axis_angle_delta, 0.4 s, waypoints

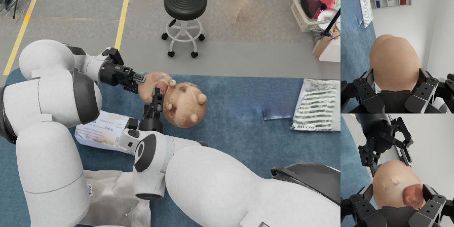R 462 130 209, 98 6 -21, 22 -37 90, 85. L 522 159 189, -34 -94 7, -6 10 99, 76. Camera 16 50 1009, 44 2 -90, 5 -100 0

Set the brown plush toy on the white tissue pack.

right position: -6.9 -1.8 1.3; rotation: -0.08 -0.03 -1.00 0.6
left position: 0.2 1.3 -0.3; rotation: 0.80 0.25 0.54 0.8; gripper: 5.5
